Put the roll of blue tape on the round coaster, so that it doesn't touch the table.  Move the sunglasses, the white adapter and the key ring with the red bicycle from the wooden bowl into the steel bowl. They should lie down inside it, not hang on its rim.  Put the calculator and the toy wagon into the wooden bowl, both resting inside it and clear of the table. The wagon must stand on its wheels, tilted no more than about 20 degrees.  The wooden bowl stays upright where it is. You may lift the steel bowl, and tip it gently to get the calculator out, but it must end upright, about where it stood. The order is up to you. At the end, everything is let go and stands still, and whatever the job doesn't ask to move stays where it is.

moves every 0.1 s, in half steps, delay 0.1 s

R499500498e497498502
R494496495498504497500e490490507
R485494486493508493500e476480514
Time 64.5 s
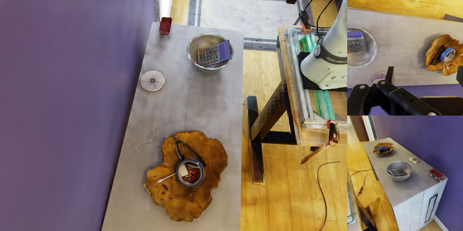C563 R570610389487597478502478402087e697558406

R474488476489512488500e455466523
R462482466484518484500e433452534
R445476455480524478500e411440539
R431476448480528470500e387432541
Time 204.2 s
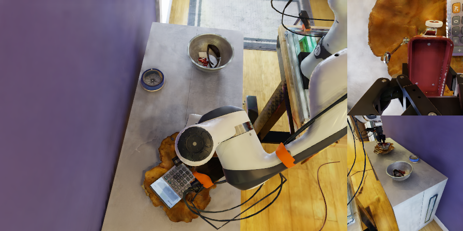C563 R517701318508596528416522450051e613585338

R502492503501506497490
R504488502501506497490
R502488503501506497490
R502488503501506497490
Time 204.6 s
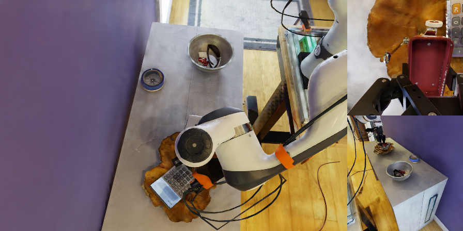C563 R517701318508596528416522450051e613585338

R503490505501506497490
R505492504
R504492502
R504494499
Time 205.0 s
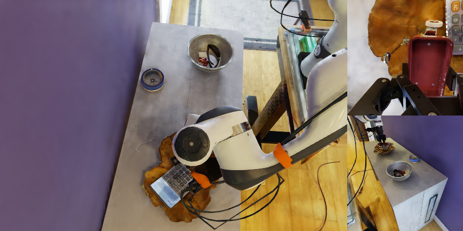C563 R517701318509595528415523452051e613585338

R504494499
R504496499
R503496501
R504496502
R504498502
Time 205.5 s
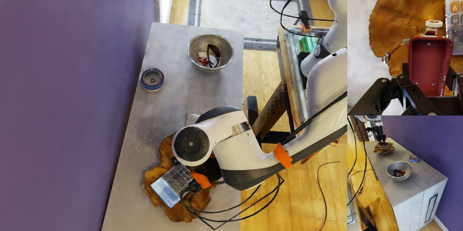C563 R517700318510595528415523452051e612585338

R502498503
R503500505
R502500506
R502502506
R502502503
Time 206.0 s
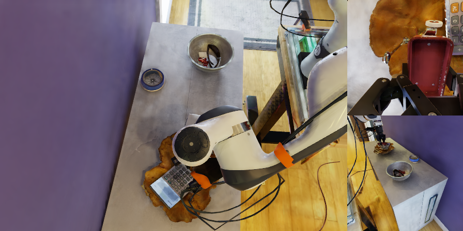C563 R517700318510595528415523452051e612585338

hold
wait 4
R504518499502500499490
R510538500502500496490
R508536502
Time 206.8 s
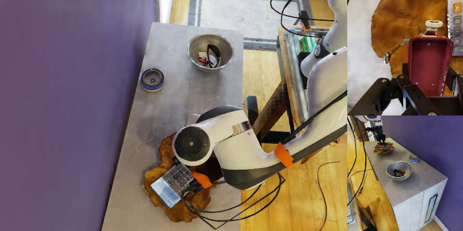C563 R519701318511595528415524452051e612585338

R504542502
R498544504503500498490
R494542502
R491544501
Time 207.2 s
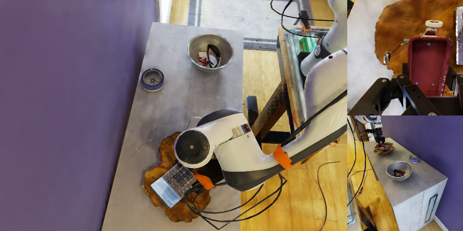C563 R522705318514595529416527453051e612586338

R487542499
R485536496
R484536494
R484536494
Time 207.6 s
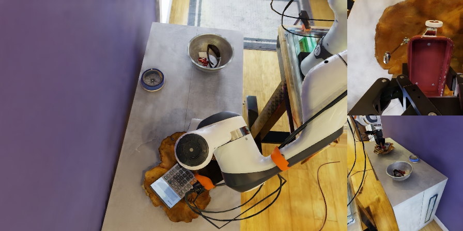C563 R523708319515594530416528453051e611587338

R481536494
R481536494
R481536494
R480532492
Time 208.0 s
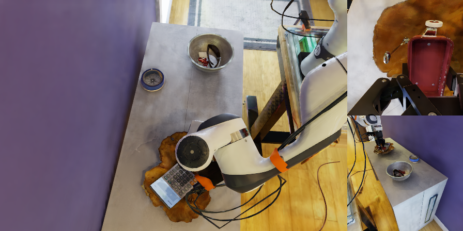C563 R523710319515594530416528453051e611588337

R480526492
R480522489499500503514
R480520489499500503511
R480520489499500503511
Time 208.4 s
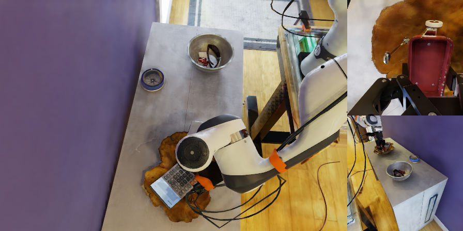C563 R523711319514594530417528453058e610589337

R482520491499500503505
R483520492
R486516497
R490508500
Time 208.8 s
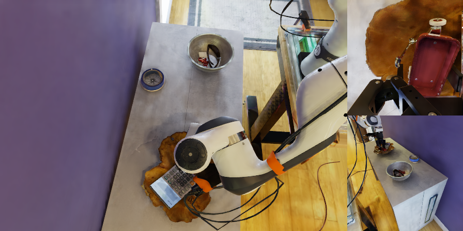C563 R521713318514594530416527453063e610591337

R494502502
R498496501
R501494502
R503494501
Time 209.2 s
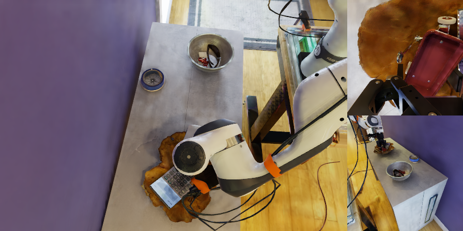C563 R520715318513594530416527453063e609593336

R506494501
R507496500
R507496500
R507496500
R507496503
R507496503
R505496504
R505498504
R505498504
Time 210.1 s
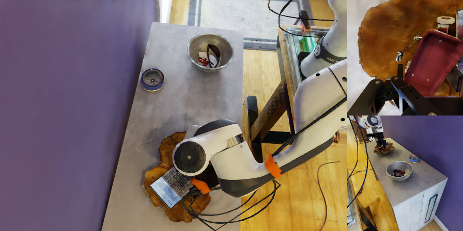C563 R520714318513594531416527453063e610593336

R506498501
R506498501
R504498502
R503498501
hold
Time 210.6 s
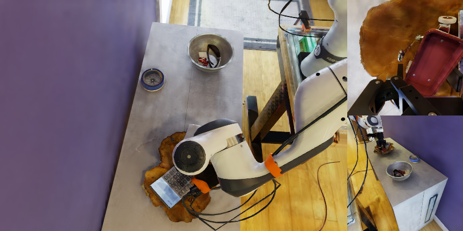C563 R520714318513594531416527453063e610593336

hold
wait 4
R497480492494500502500
R494460485491500504500
R493436483485500506500
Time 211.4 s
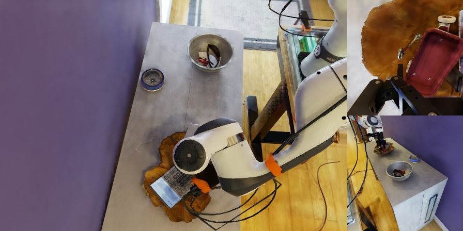C563 R520713318513595530416527453063e610591336

R492420481481500508500
R498404489478498510524
R505394497475498513524
R516384506472498512521
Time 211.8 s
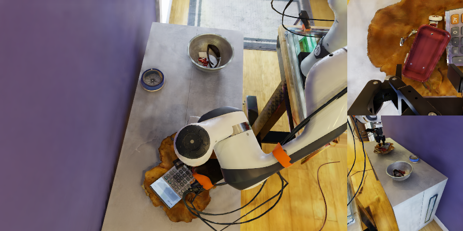C563 R519700315509597521416519450076e614581340

R525378512472498512511
R529384517471498510500
R529390517474498511500
R525412515477498509500
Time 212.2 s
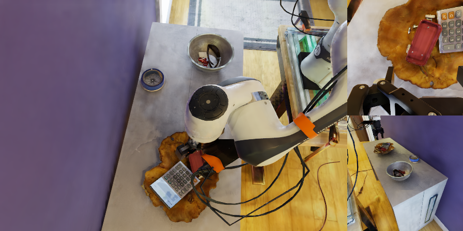C563 R521683317504600508415508447087e620567348

R518430512482498510500
R510456510490498507500
R500476507496498508500
R493486505500498507500
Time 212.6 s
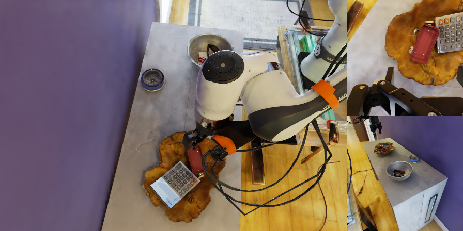C563 R525675318504600499415503447087e624558355

R486490505503498508500
R482490502503500508500
R481488504503500508500
R482490502502500506500
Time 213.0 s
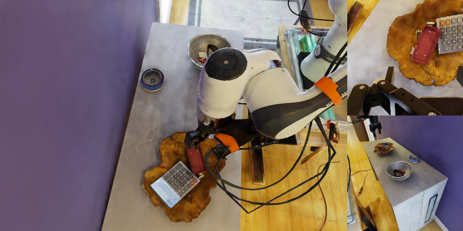C563 R525675318503600499416502446087e625557357

R488492501
R494494499
R496496498
hold
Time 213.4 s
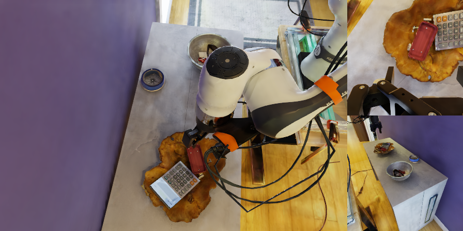C563 R524674319501600500416500446087e625557357

hold
hold
hold
hold
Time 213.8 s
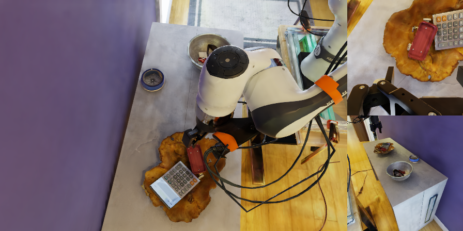C563 R524674318501600500416500446087e625557357

hold
hold
hold
hold
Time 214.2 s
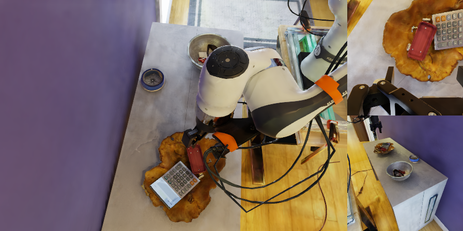C563 R523674318501600499416500447087e625557357

hold
hold
hold
hold
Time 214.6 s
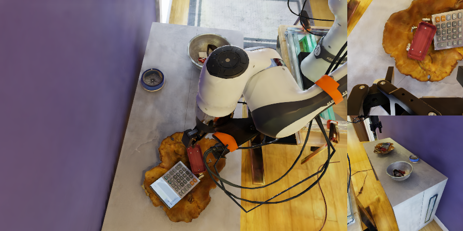C563 R523674318501600499416500446087e625557357

hold
hold
hold
hold
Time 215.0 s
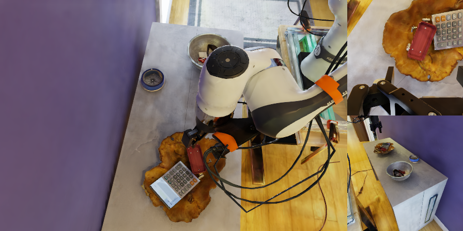C563 R523674318501600499416500446087e625557357

done
